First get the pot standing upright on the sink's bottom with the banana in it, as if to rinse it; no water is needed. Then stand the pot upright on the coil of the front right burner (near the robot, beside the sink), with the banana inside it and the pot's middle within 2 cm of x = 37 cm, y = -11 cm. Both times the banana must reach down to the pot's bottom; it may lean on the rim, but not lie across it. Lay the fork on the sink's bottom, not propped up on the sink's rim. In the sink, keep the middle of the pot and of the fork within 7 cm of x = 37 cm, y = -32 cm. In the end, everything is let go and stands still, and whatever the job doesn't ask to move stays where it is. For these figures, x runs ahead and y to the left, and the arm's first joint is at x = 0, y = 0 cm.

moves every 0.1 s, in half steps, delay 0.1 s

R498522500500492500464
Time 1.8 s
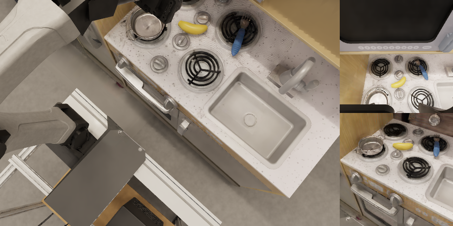C579 R498636338551565556574500433074

R496544503498484500464
R496566513499470496478
R498584523499458492500
R499592533500450490506
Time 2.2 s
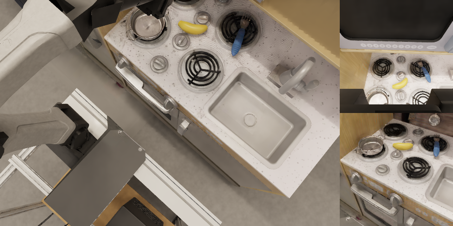C579 R498639339549563560577500436032

R502590538504446487500
R504570536504454487500
R503580528499458492500
R497594521495462497500
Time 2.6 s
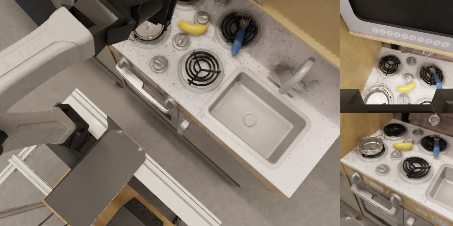C579 R498652343537560571590497456037

R496598511494468499500
R488610504488468504500
R488606502488470504500
R490594500490474504500
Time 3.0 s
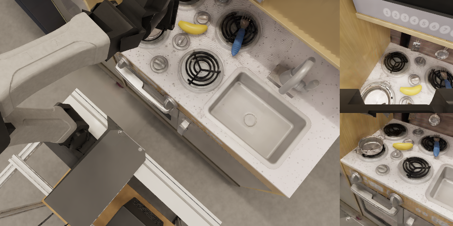C579 R498663345526561575595495470037

R489588494491478506500
R487580492491482508500
R488574492491486508500
R486570490491488510500
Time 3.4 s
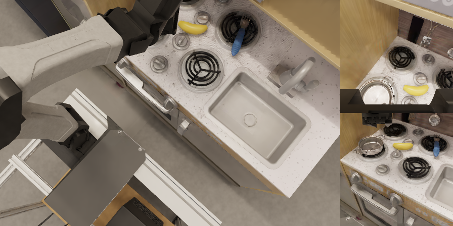C579 R497671346519563575598496479037

R486562488491490510500
R488556486491492510500
R485556484491494510500
R485558482489494510500
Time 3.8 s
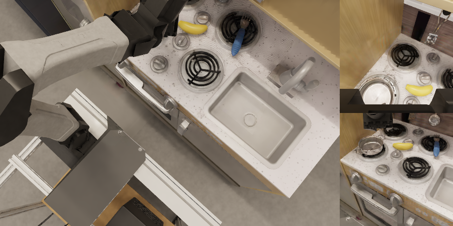C579 R497675346515564575598496483037

R483562483489494510500
R483562481490494512500
R485556480490496512500
R485550482491496510500
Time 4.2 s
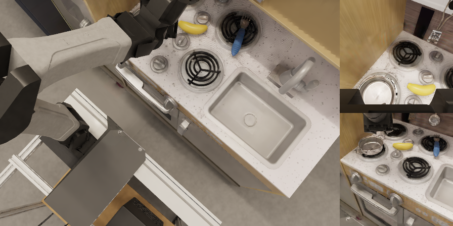C579 R496678346513565575599498485037

R487544484491498508500
R485542484491498508500
R485542484491498510500
R485542484491498510500
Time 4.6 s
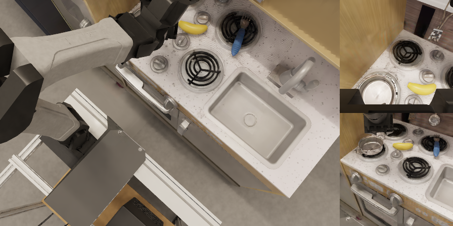C579 R496678346513565575599498485037

R487538484493498507500
R492522489495498505500
R497506496
hold
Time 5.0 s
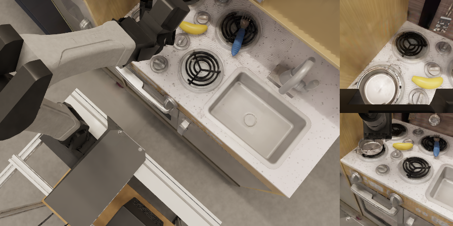C579 R494684344510569572599501486037

hold
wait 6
R512492520502502498500
R519486541503504495500
R527492564507504493500
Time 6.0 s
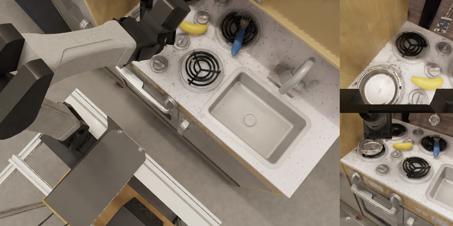C579 R495684345509569572599501486037

R531498578509506490500
R526498560509508492500
R522504547507508493500
R523508539507508493500
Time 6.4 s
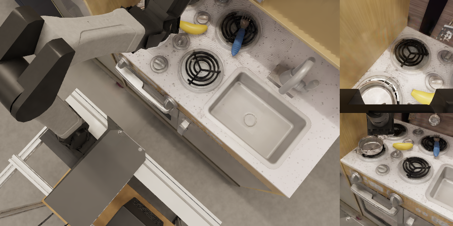C579 R497686353509568573599500487037

R513520528505506495500
R505524515502506498500
R499520506502506498500
R496522501
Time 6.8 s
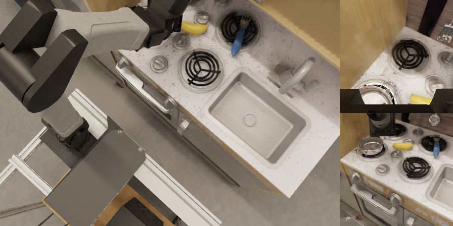C579 R499689356511567574599500486037

R489528496496504501500
R487532492494504503500
R487532492494504503500
R488528492496504503500
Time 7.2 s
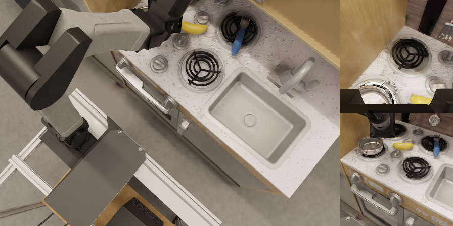C579 R499691355511567574599500486037

R488528492
R488524492496502503500
R491520493
R493516495
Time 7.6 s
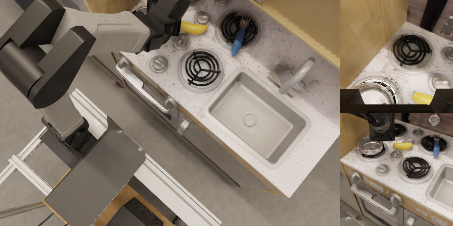C579 R498693355510568573599501486037

R493514495
R491512495
R491512495
R491512495
R493510497
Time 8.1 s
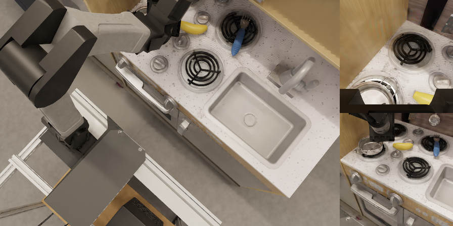C579 R497694354510568572599501486037

R496506499
hold
hold
hold
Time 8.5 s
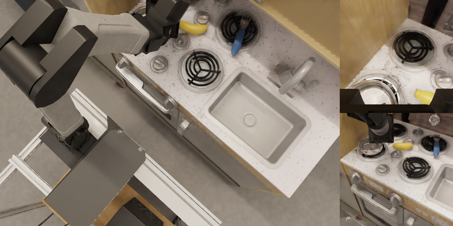C579 R497695354510568572599501486037

hold
hold
R500500500500500500463
R500500500500498500463
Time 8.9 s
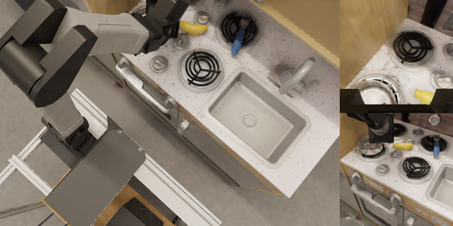C579 R497695354510569572599501485030

R500500500500498500477
R500500500500498500494
R500500500500498500495
R500500500500498500495
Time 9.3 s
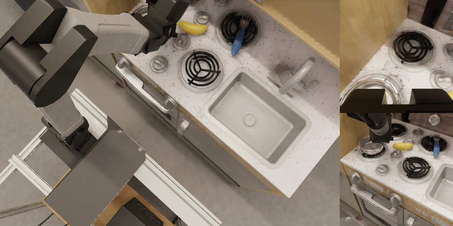C579 R497695354510569572599501485006

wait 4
R509460505504500497495
R516422512507500493494
R535416490507504493495
R552410469509510492495
R560424456509512494495
R559448439504514497495
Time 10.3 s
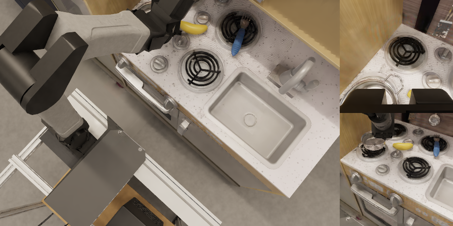C579 R501689352514567573598500482006

R555464438504514499495
R554468436504514499495
R540464459506508497494
R540468459506510497495
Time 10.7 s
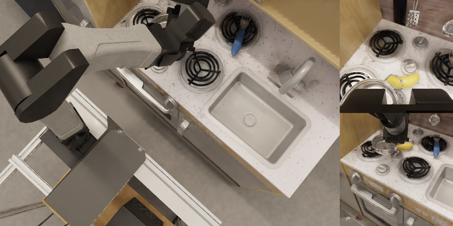C579 R509688342519568571596501473006

R543474456506512497494
R556478444504516499495
R547478456504514499494
R550480457502512500495
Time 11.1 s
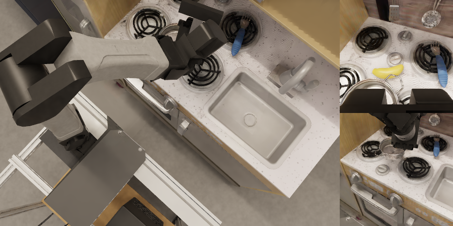C579 R515688334524568569594502465006

R552484457502512500495
R562488445502516502495
R549488453502514500495
R549488455502514500495
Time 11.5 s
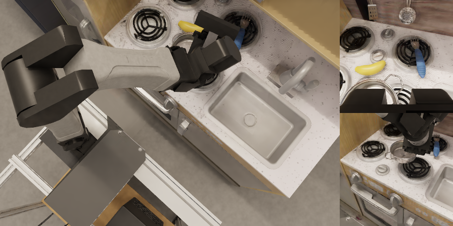C579 R525688324531568566589502455006

R551486455502514500495
R564486447502518500495
R553486453502516500495
R551486453500516500495
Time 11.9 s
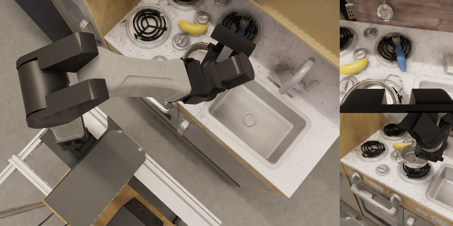C579 R533688317537568563585503447006

R553488453500516502495
R565490440500520502494
R552490449500518500495
R550490449500518500495
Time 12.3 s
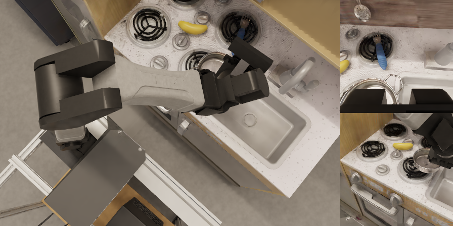C579 R541688309543568560580503440006

R555492450498518500495
R569492440498522500495
R556490446498520500495
R556490446498522498495
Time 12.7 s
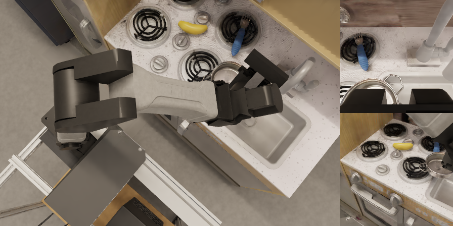C579 R550689302548568556575502434006

R558492448498522498495
R571494439499524496495
R562492445499522496495
R563498443499522492495
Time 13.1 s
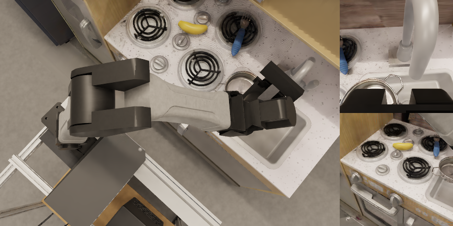C579 R558690295552567552570501428006

R570504448498520488495
R577506451500518486494
R560526460500516488495
R541534469501514492495
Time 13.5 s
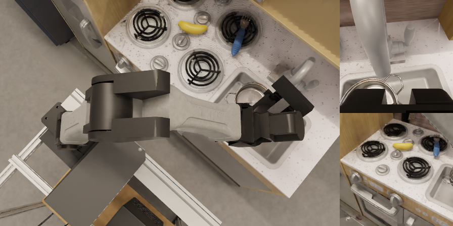C579 R564695289556568548565500424006

R527534481501510494495
R518532487499508496495
R512528488499508496495
R510526488500508498495
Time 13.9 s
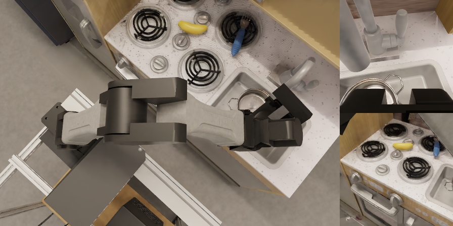C579 R567702287557567547564500423006

R506526489500508500495
R504520489500508500495
R502514489500508500495
R502512489500508500495
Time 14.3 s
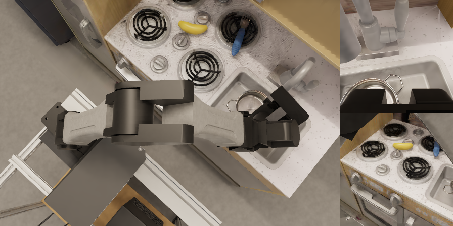C579 R566706287557568547564500423006

R502514489500508500495
R500520490500508502495
R496522490501506504495
R498516490500506502495
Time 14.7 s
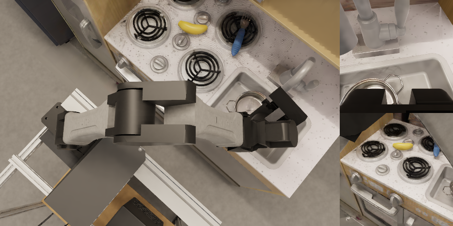C579 R566708287556568546563500423006

R500508490500506500495
R502502489500506500495
R506500489500506498495
R506500489500506498495
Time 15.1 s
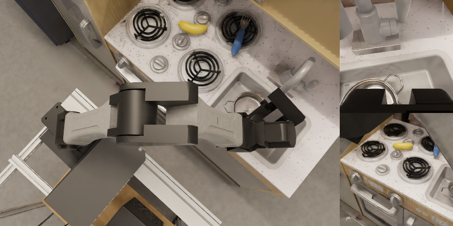C579 R565710287556569547563501423006

R506500489500506498495
R504500489500506500495
R503500491500506500495
R501502494
hold
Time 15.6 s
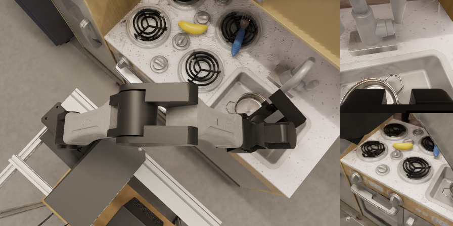C579 R566710286557569545562501421006

hold
hold
R498512500
R498522500
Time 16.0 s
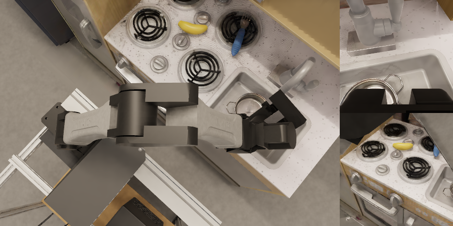C579 R566710286558569545561500421006

R498526500
R500526500
R504518501
R508512501
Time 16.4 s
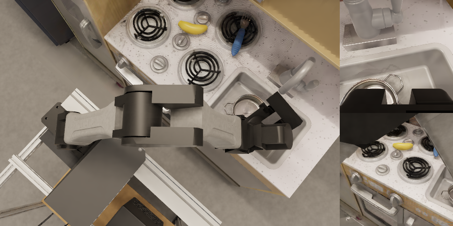C579 R565714286557569545561501421006

R508506501501500496495
R506506501
R504508501
R500506500
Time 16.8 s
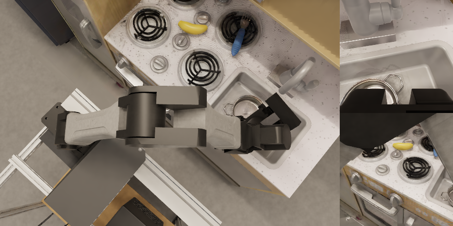C579 R566716286557569545561501421006

R500504500
hold
hold
R498504502
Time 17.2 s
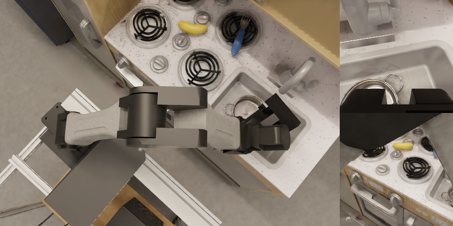C579 R566717285558568545560501420006

R498504502
R498504502
R496504503
R496504503
R496504503
R496504501
R496504501
R496504501
R496504501
R496504501
R496502501
R496504501
R496504501
R496502501
R496502501
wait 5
R498502500498500502522
R498502500498500502522
R498502500498500502519
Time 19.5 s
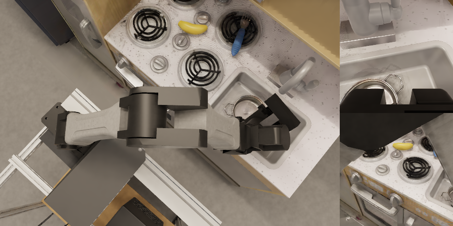C579 R566717286558568545561501421018

R502496500
R506490501
R508488501
R510488500
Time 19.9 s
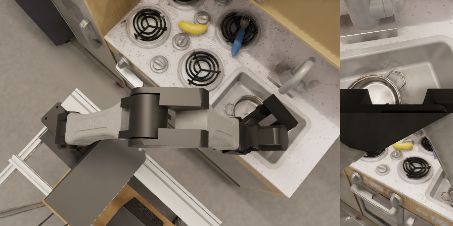C579 R565719286556569545561502421026

R510488500
R510488500
R510488500
R510488500
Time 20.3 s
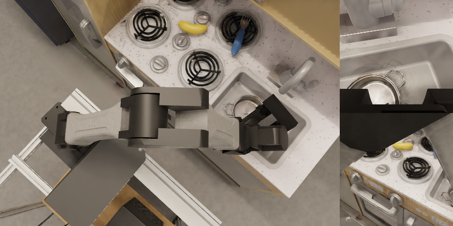C579 R565719285556570545561502421026

R510488500
R510488500
R510488500
R508490499
R504492499
R502494500
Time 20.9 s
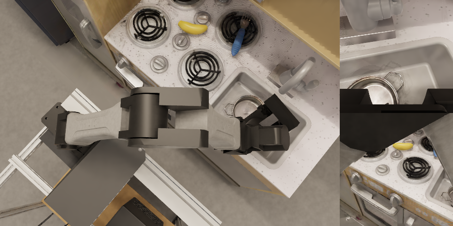C579 R566718285557569545561501421026

R500494502
R500494500
R500496500
R502496500
R500496502
R500496502
R500496500
R502496500
R502496500
R500496500
R502496500
R500496500
R500496502
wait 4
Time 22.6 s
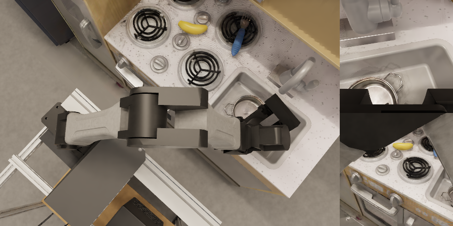C579 R566717285557569545561501421026

hold
R502470500500500498513
R508440499501500496513
R512400498501506496506
R516378499501510496500
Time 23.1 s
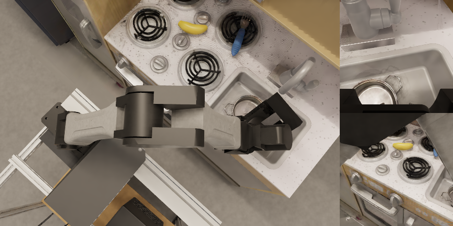C579 R567712285559568544561500420040

R487392520500524498500
R458414539500536502500
R428456557501536508500
R421490562500534512500
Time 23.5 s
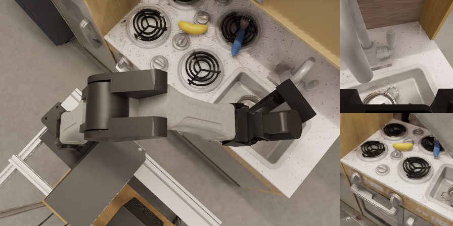C579 R565692288567564538552497415039

R431506548500534510500
R439504537497536505500
R443492538496536501500
R450482543497534496500
